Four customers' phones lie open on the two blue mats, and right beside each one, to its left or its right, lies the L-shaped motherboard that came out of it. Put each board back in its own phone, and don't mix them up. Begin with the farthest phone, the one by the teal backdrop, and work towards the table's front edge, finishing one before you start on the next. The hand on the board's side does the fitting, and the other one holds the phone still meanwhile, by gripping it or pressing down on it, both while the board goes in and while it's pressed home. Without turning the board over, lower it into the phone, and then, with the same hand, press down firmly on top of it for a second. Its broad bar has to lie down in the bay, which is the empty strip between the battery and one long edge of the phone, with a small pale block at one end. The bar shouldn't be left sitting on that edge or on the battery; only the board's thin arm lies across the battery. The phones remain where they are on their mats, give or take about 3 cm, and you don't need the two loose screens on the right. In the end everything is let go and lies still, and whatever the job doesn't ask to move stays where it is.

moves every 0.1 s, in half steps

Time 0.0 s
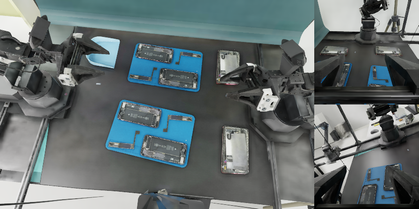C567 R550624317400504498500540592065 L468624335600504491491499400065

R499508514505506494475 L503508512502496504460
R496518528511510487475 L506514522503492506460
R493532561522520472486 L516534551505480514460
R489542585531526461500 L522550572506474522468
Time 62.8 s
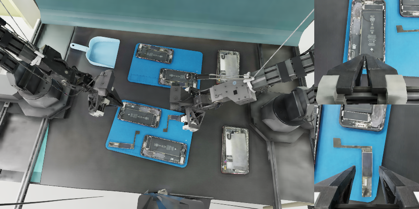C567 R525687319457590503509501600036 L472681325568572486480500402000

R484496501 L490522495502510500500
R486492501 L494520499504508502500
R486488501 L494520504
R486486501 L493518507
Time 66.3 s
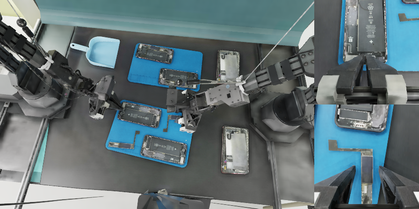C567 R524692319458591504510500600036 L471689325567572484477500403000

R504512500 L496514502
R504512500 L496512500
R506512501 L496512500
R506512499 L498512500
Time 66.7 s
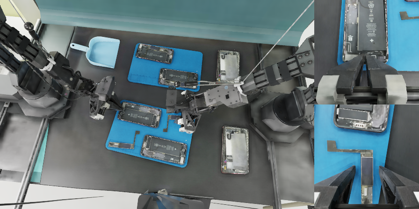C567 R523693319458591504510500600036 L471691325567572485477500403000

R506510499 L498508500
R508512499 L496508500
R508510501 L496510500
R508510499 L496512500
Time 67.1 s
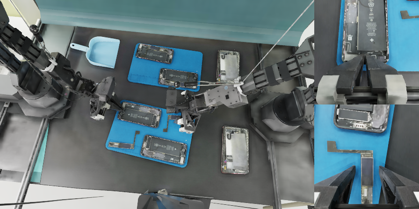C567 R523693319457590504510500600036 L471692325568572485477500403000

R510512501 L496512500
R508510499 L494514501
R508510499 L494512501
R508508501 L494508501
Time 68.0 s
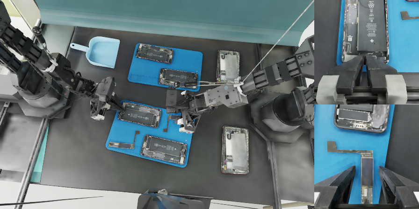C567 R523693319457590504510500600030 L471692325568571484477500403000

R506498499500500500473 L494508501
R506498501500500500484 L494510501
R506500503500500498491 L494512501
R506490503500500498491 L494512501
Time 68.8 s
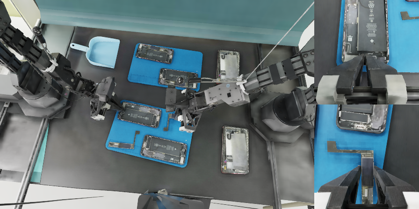C567 R522689319459591505510499599018 L471692325568571484478500403000

R421432521502508504490 L494506501
R400450527504510504490 L494506501
R396474531504512504490 L494508501
R392490533504512504490 L494510501
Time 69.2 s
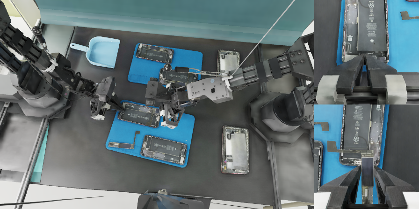C567 R506682322458590508515498599018 L471692325568571484478500403000

R391496535504512504490 L494510501
R394502533504510502490 L494510501
R400506533504510502490 L494508501
R426506526502508504490 L494508501
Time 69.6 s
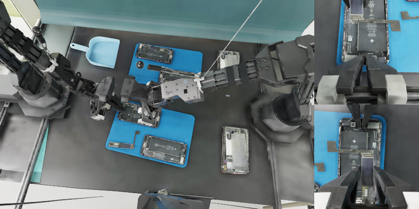C567 R488685326458590512520496598018 L471692325568571484478500403000

R452506522502506504490 L494506501
R475500516 L494506501
R487496513 L494506501
R493490511 L494508501
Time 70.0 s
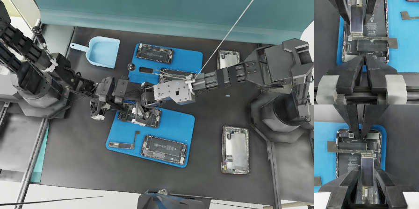C567 R485688327459590514521495598018 L471692325568571484478500403000

R493486511 L494508501
R493484511 L494508501
R493484511 L494510501
R493484511 L494512501
R495482510 L494510501
R495482510 L494508501
R495484508 L494506501
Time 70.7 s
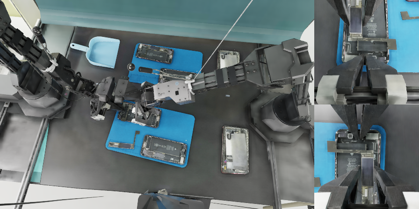C567 R485688327459590514521495598018 L471692325568571484478500403000

R495484508 L494506501
R495482506 L494506501
R495484506 L494506501
R495484506 L494508501
R495484508 L494508503
R495484508 L494508503
R497486508 L494508501
R495484506 L494510501
R495484506 L494510501
R495484506 L494510501
R497486506 L494508501
R497486506 L494506501
R495484506 L494508501
R495484506 L494506501
R497486506 L494506501
R497486506 L494506501
R497486506 L494508501
R497488510 L494508501
R499492516500502502490 L494510501
R500494518500504500490 L494512501
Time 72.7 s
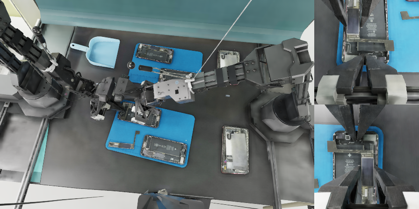C567 R484688328458590514522495597018 L471692325568571484477501403000

R501500516 L494512501
R503508508500502498490 L494508501
R500506502 L494506501
R502508504 L492506501
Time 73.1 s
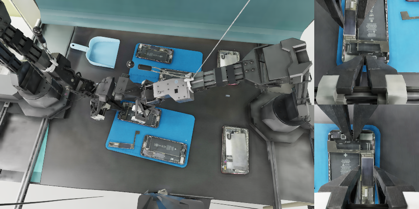C567 R485689330459590514523495597018 L471692325568571484477500403000

R502510504500500498490 L494504501
R502508504 L494506501
R504510504 L494508501
R504510504500500496490 L494508501
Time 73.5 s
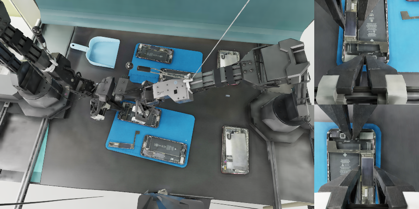C567 R485691329460591514523495597018 L471692325568571484477501403000

R504508504 L494510501
R504510502 L494512501
R504516504 L494512501
R504514504500500496490 L494508501
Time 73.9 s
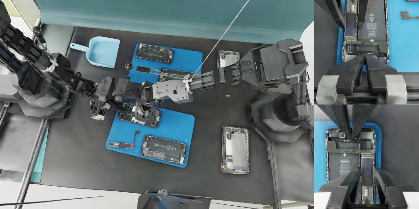C567 R485692330460591514523495597018 L471692325568571484477500403000

R500500500500500500490 L494506501
R500500500 L494504501
L494506501
L494506501
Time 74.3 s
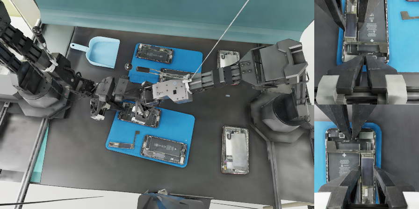C567 R485692330460591514523495597018 L471692325568571484477500403000

R502502500500500500514 L494508501
R500500502500500500510 L494508501
R500500500500500500507 L494510501
L494510501
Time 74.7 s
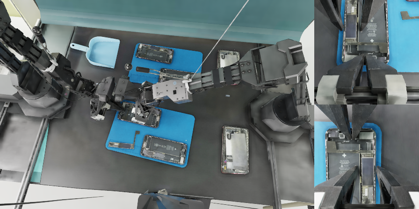C567 R485692330460591514523495597028 L471692325568571484477500403000

L494510501
L494508501
R498488500 L494506501
R496478500500500504500 L494508501
R494466499501500506500 L494508501
R490456499501500510500 L494506501
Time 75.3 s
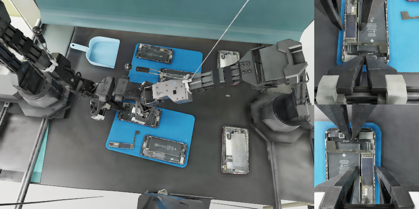C567 R485691330460591514523495597028 L471692325568571484477500403000

R492456499501500510472 L494506501
R494462501499500508472 L494506501
R496472500498500504486 L494506501
R498478498 L494508501
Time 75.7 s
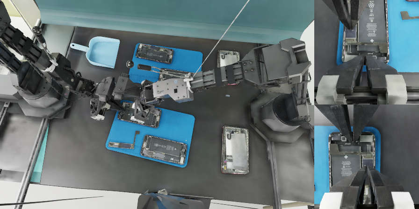C567 R484689329459590514524496597000 L471692325568571484477500403000

R498478500 L494508501
R496478500 L494510501
R500494500500498502500 L494510501
R502510500502498498500 L494510501
R510526501501498494500 L494508501
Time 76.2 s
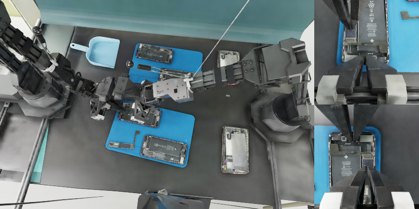C567 R484690330459590514523496597000 L471692325568571484477500403000

R518542500501500490500 L494508501
R530552499499500488500 L494506501
R538560499499500486500 L494506501
R536554497499500488500 L494506501
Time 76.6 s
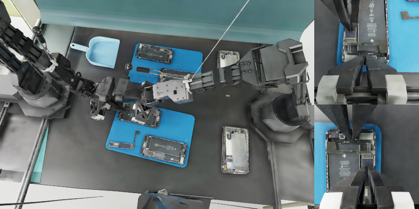C567 R485692330459590514523495597000 L471692325568571484477500403000

R536554497499500486500 L494508501
R534552497499500486500 L494508501
R534552499499500486500 L494510501
R534550501499500486500 L494510501
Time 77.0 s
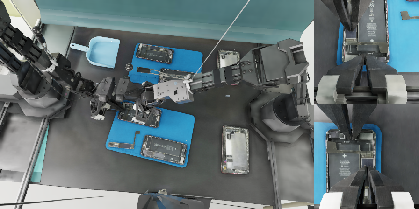C567 R485692330458590514523495597000 L471692325568571484477500403000

R534552499499500484500 L494512501
R534552499499500484500 L494510501
R534550499499502486500 L494506501
R534550499499502486500 L494506501
R534552499499500484500 L494504501
R534550499499500484500 L494504501
R534552499499500484500 L494506501
R534552499499500484500 L494508501
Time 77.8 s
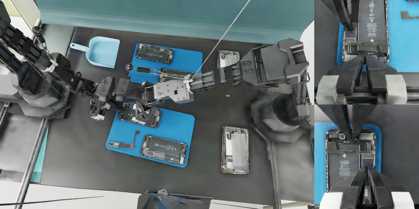C567 R485692330458590514523495597000 L471692325568571484477500403000

R534552499499500484500 L494510501
R534552497499500484500 L494512501
R534550497499500486500 L494512501
R534550497499500486500 L494508501
R534550499499500486500 L494506501
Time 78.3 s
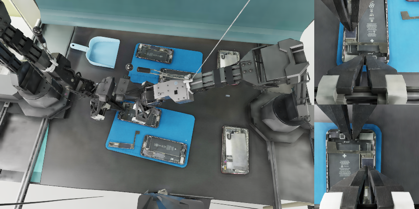C567 R485692330458590514523495597000 L471692325568571484477500403000

R536552499501500484500 L494504501
R536552497499502484500 L494506501
R534538499501502484500 L494496501
R534526501501502484500 L494484501502500502500
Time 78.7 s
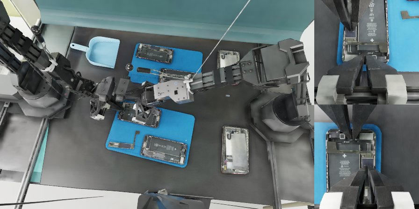C567 R485692330458590514523495597000 L471691326568572485477501403000

R534500499501502486500 L496466496503500506500
R534476501501502488500 L499450492501500508500
R541454482502490498500 L507440467499502512536
R543432462501478508500 L513436447497502516536
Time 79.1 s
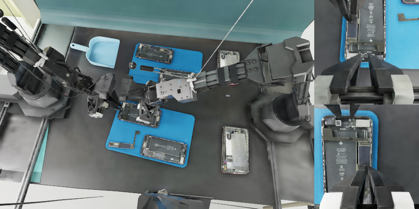C567 R490689329463592514521493598000 L470684324562577486479499402019

R562426426498468520500 L516444424496502518526
R579436397496462524500 L519454416498500518507
R594462376492460527500 L521470412501500514500
R601484371490460525500 L521486412503500514500
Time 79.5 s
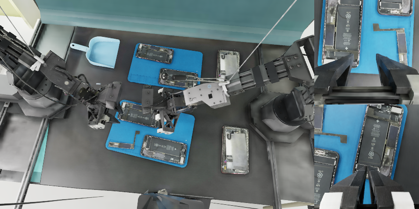C567 R503680312448585502500497600000 L472679311552584485483494402035

R606502375490462525500 L520498410505498512500
R606510379490464525500 L522508410505496510500
R604516383488464525500 L521512412506496503500
R599520389488464523500 L519514418508496501500
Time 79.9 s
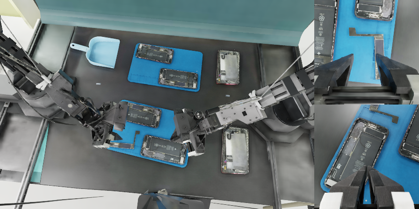C567 R520681291437576484478502598000 L474682297547588490488495401035

R575524419492470521500 L517514438510498499500
R556524447498476520500 L512516457508498497500
R532522477499488512500 L510510475
R518522494500496504500 L509504483
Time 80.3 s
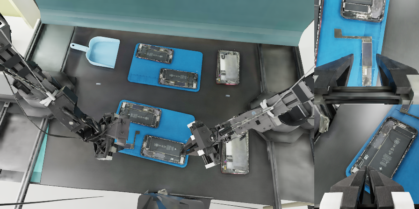C567 R527682282430567474466501594000 L475686291546588495490499400035

R514524501 L507498487
R514522503 L507492487
R514520501 L507490489
R514520501 L507490489
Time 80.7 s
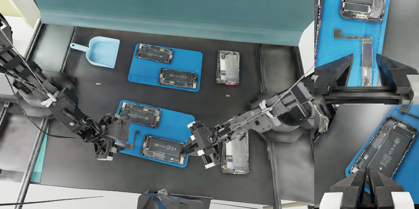C567 R527683282430566474466501594000 L475686291547588495490500400035

R516518501 L507490489
R514518501 L507490489
R514516499 L505490488
R514518501 L505488488
R514516501 L503492490
R514516501 L503494492
R514516501 L503494494
R514516501 L503494492
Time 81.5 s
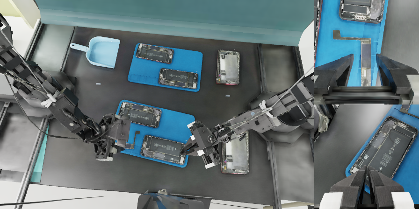C567 R527683282430567474466501594000 L476686290547588495490500401035

R514518501 L503494494
R512514501 L503494494
R510514501 L503494494
R510512499 L503494494
R510512501 L503494494
R510512501 L501494494
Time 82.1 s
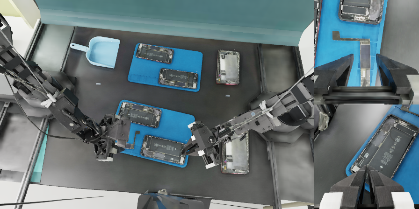C567 R528684282430567474466501594000 L476686290547588495490499401035

R508512501 L500496496
R510514501 L502496498
R510512501
R510512501
R510512501
R508512501
R510512501
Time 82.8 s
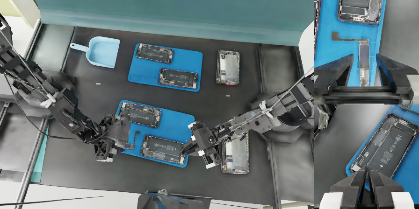C567 R528684282431567474466501594000 L476686290548588494489499401035

R508510499
R506508499
R506508499
R506508499
R506508501
R506510499 L498504500502500502500
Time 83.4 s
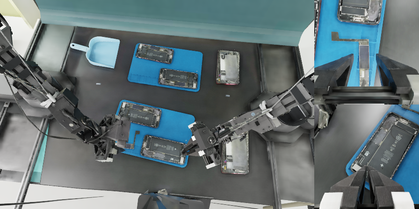C567 R528684282431567474466501594000 L476685290548588494490499401035

R506516499 L496512500
R508524499 L494522501503500506500
R508528499 L494530501504502506500
R508526499 L492532501504500506500
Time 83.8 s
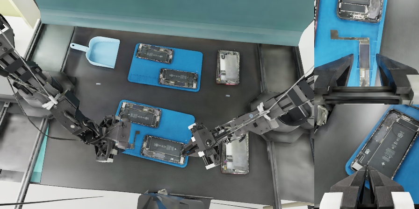C567 R529687282431568474466501594000 L476688290546589496490501401035

R506524499 L492530503504502506500
R506526499 L494530503504502506500
R506522499 L494526503
R506520501 L496520502
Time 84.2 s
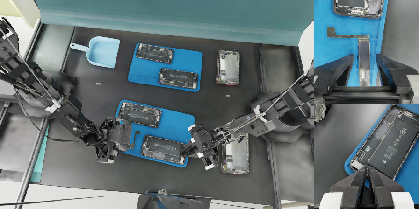C567 R529690282431567474466501594000 L475691290544590497489502401035

R506516501 L498518502
R506516501 L496518502
R506516501 L496518502
R506514499 L496518504
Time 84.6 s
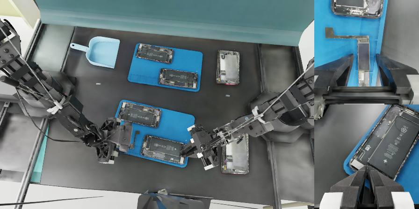C567 R528692282431567474466501594000 L476693289545589497489502401035

R506512501 L494516504
R508514501 L494516504
R508516501 L494516504
R508516501 L492518505
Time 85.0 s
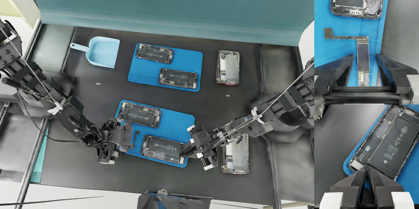C567 R528692282430567474466501594000 L476693289545589496489502401035

R510516501 L492520505
R508516503 L492520505
R510516503 L493520507
R510514501 L493518507
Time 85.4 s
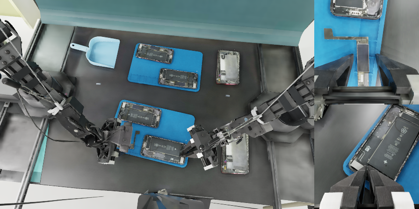C567 R528692282430566474466501594000 L476693289545589496489502401035

R510512501 L490516505
R508512501 L491516507
R510512501 L493514507
R510512501 L493512507
R510512501 L491512507
R510512501 L492508505500500502473
R508510501 L494504504500498502473
R508510501 L495506506502498502485
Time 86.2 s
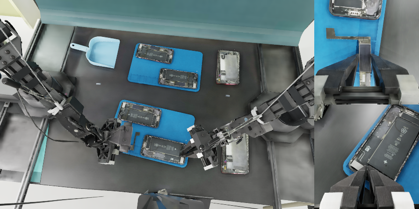C567 R528692282430566474466501594000 L476693289545589496489501401018

R510510501 L495506506500500502491
R510510501 L492494505500500502491
R510512501 L495484506502498502491
R508512503 L504466504500500502490
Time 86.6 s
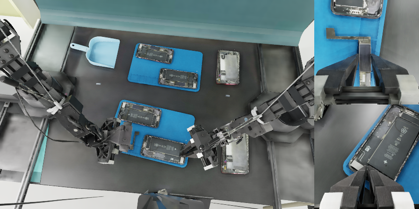C567 R528692282430566474466501594000 L475692289544590497489502401018

R510512501 L514450499498504500490
R510514501 L547444488494504499490
R510514501 L577444483494502499490
R510514501 L599460482492502499490
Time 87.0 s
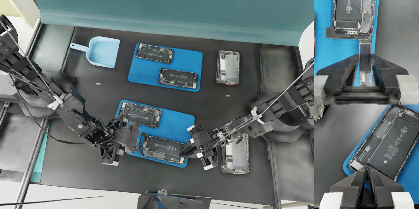C567 R528692282430566474466501594000 L484682286545589492483500401018

R510516501 L605482481494504499490
R510516501 L607502479494504501490
R510516503 L608510477494504501490
R510516501 L606516477494504501490
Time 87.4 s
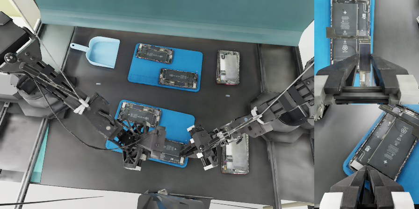C567 R528692282430566474466501594000 L502682281545588488479497402018

R510514501 L602516477494504499490
R510512501 L575518486494502499490
R510512501 L550516494
R510512501 L526514498
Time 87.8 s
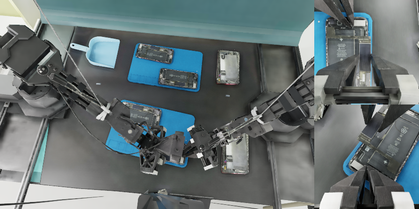C567 R528692282430566474466501594000 L513685278545588485477495403018

R510512503 L514510503
R510512501 L510502505
R510510501 L508498505
R510512501 L508498505
R508510501 L508496505
R510512501 L508496505
R510512501 L508496505
R508512501 L507498507
R510512503 L506498505
R510512501 L506498505
R508512501 L504498504
R510514501 L504498504
R510514501 L506498505
R510514501 L504498504
R510516501 L504498506
